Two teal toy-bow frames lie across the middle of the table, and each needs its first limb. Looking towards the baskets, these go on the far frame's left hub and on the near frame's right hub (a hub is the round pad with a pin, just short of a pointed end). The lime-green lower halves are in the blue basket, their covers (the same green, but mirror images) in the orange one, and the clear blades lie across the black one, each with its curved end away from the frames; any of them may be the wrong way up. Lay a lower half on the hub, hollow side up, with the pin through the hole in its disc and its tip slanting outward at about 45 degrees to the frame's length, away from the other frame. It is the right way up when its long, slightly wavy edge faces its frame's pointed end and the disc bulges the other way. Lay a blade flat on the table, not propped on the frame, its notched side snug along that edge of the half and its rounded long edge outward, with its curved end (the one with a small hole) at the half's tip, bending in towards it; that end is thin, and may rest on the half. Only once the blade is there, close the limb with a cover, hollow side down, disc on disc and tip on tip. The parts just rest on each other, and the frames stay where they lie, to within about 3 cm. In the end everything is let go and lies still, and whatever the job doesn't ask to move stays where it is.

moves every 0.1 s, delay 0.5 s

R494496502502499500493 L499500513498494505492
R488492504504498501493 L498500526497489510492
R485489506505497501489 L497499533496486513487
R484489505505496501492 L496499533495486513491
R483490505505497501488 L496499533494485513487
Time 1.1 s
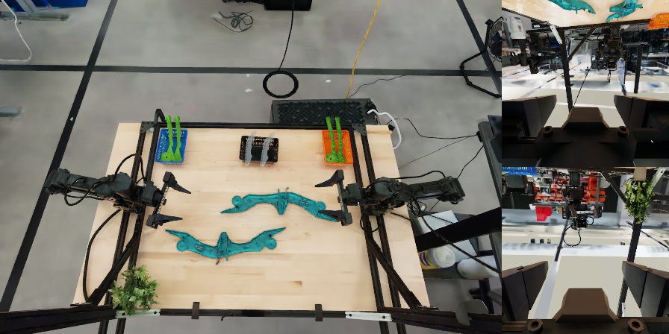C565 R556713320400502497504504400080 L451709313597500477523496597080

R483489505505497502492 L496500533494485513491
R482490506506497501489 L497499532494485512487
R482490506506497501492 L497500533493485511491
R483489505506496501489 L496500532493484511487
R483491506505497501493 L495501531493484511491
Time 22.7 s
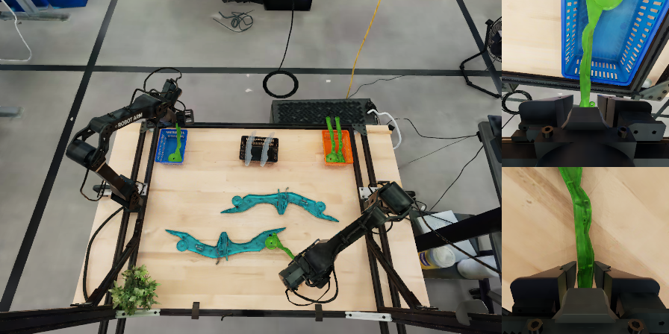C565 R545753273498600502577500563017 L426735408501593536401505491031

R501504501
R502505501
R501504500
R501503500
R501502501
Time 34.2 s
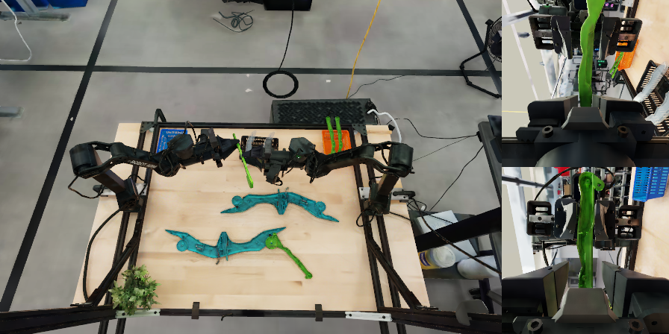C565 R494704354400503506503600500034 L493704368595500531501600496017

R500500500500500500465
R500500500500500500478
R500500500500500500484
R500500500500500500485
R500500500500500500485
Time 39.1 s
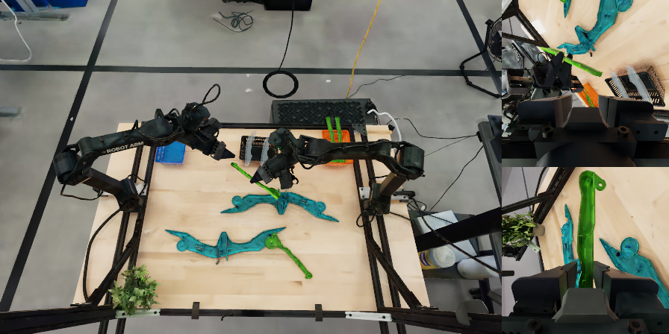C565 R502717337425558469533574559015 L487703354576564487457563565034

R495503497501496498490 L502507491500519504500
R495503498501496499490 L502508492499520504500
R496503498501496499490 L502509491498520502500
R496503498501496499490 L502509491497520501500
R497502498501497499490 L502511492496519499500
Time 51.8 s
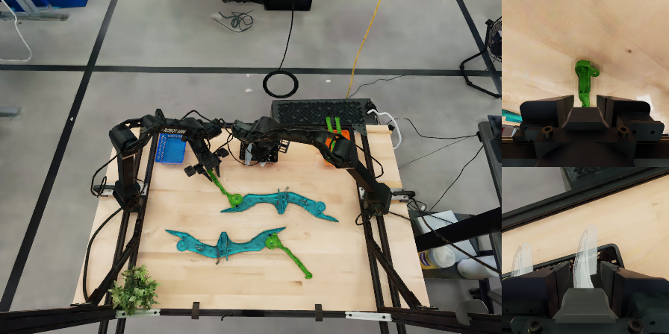C565 R522743394519586547593499464032 L466752355534576444583504556029

R500501500500500500474
hold
R501491500
R501483500
R500480500
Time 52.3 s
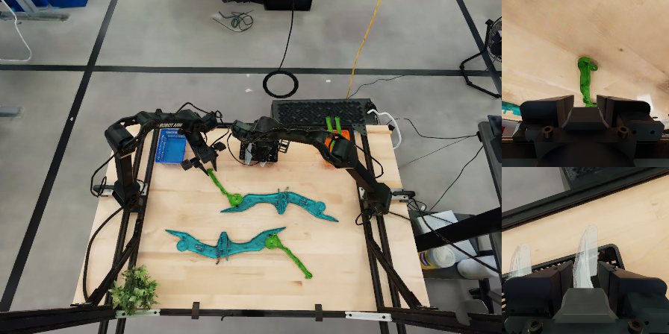C565 R522744394520586547593499464026 L465748358534576444583504555029

R500487499
R500490498
R501491497
R501491496
R500493497
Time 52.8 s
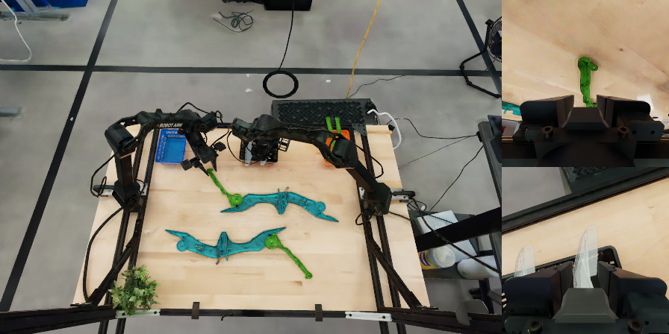C565 R522739394520586546593498464026 L465748358534576444583504555029

R500494498
R500496499
R500496498
R500496497
R501496496
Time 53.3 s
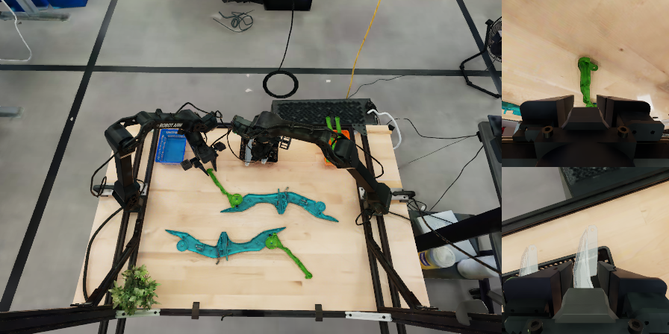C565 R522735393520586547593497464026 L465748358534576444583504555029

R501496498
R500498498
hold
hold
hold
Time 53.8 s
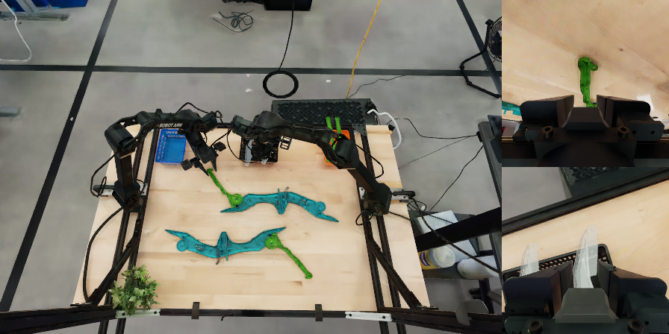C565 R523733391520586547593498464026 L465748358534576444583504555029

hold
R504499489498505506490 L504498503500496505500
R506499476496510511490 L508495506501491510500
R507499469495514513490 L510494508501488512500
R507499467494514513490 L509494508501488512500
R508499468494515512490 L509495508501488511500
R508499468493515512490 L509495508501487511500
R508499468493515511490 L509494508501487511500
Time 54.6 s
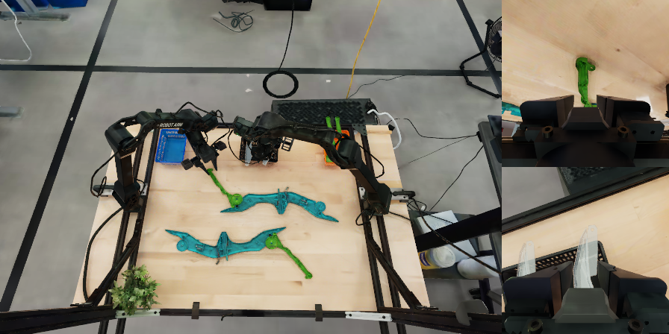C565 R524732387517588544591503458026 L466748359532579447580508560029

R508499467493515510490 L509494509502487511500
R508499467492516509490 L509494508502486510500
R508498467491517509490 L509495508502486509500
R508499467491517508490 L509495508502486509500
R508500467491516507490 L509494508503486509500
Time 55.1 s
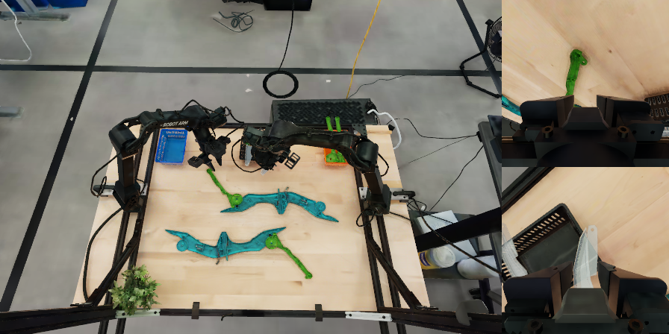C565 R528731371508594532574515435026 L471745364526586455563520575029

R508500467491516506490 L509495508503485509505
R508500467490517505490 L509495508503485508505
R508500467490517504490 L509495508503485507500
R508500467490517503490 L508495508503485507500
R508502467490517502490 L509496508503485506500
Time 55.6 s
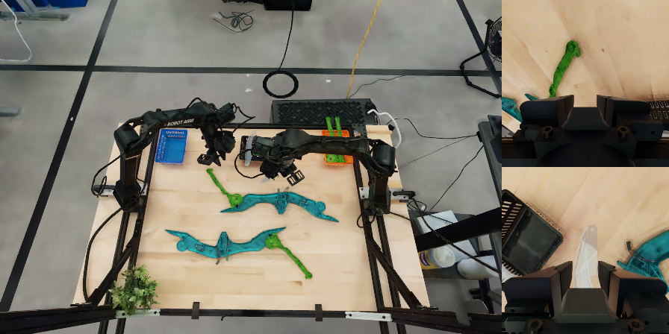C565 R532731355502598518550514415026 L475742367520591465539525588029

R509502467489517501490 L509496508504485506500
R509502467489518500490 L509496508504484505500
R508503467489518499490 L509497508504484505500
R508504467490517498490 L509496508504484504500
R508504466490516498490 L508497508504484504500
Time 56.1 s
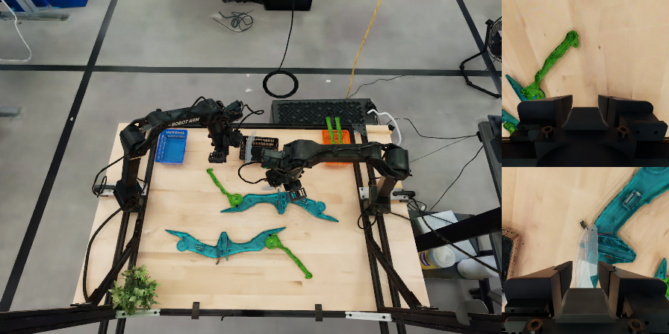C565 R536731338499600502521502402026 L480740372516596475512523597034

R509504467490517496490 L509497508504484503500
R509504467490517495490 L509498507504484503500
R509505467490517494490 L508498508504484503500
R509506466490516494490 L508498508504484502500
R508506467490516493490 L509498508505484501500
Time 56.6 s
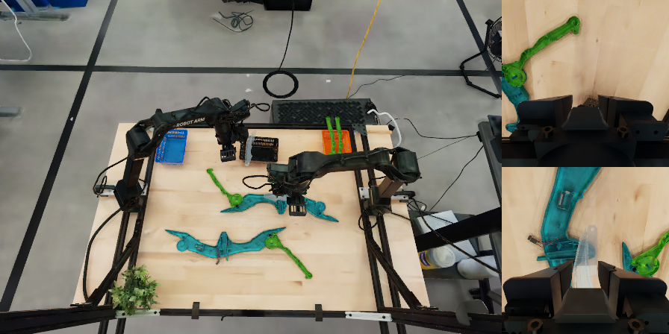C565 R541732322499599486491486401026 L484738376513598487484515598034

R509506467490516492490 L509498508505484501500
R509506468491516491490 L509498508505484501500
R509506468491515490490 L509498507504484500500
R509506468492515489490 L509499507504484499500
R509506467492514489490 L509499508505483499500
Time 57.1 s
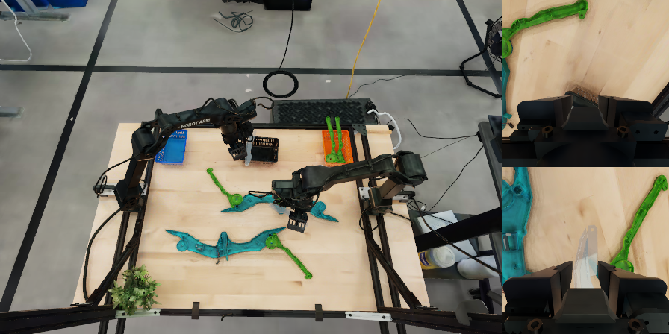C565 R545735305502595470461473412026 L488737380510599498457506590034

R509507468493514488490 L508500508505483499500
R509507469493513487490 L508499508505484498500
R508507472494512488490 L509499508504484498500
R506507476495510490490 L509499508504484498500
R504505486497506494490 L505499505503490498500
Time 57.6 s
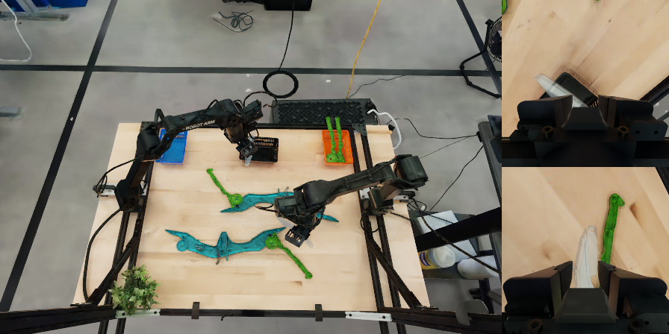C565 R549738289508590456434471430026 L493737383509599510434499575034

R503507490498504495490 L505500505503491498500
R503509490498504495490 L506500506504489497500
R503508493499503496490 L505499504503491498500
R501508497 L505500504503491498500
R500509498 L505499505503490497500
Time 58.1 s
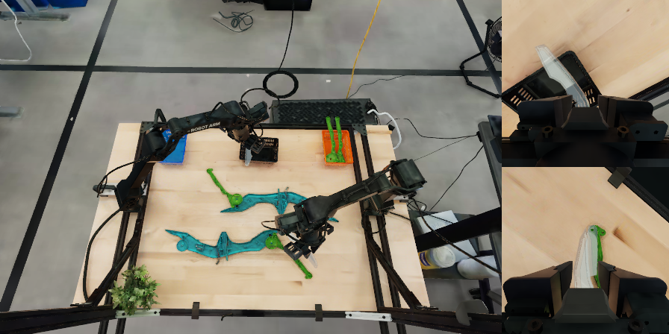C565 R553741277514583447418479446026 L497737387508598520417496555034

R500508498 L504500504502491497500
R500507499 L504500504502493498500
R500506500 L504500503502494498500
R500505500 L504499503502494498500
R500504500 L503500502501495499500
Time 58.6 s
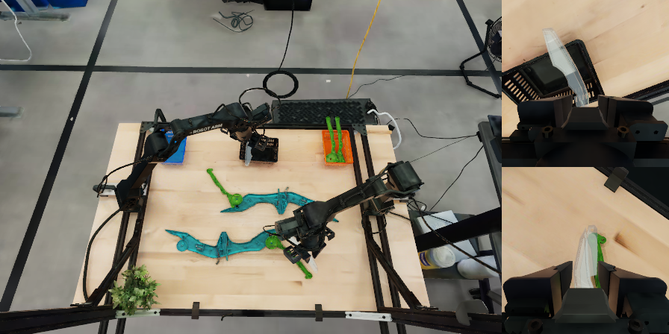C565 R553745275515582445415482450026 L499736389508596527409496541034

R500504500 L503500502501495498500
R500505500 L503500503502494498500
R501505500 L503500502502495498500
R500503500 L502500502501497499500
hold
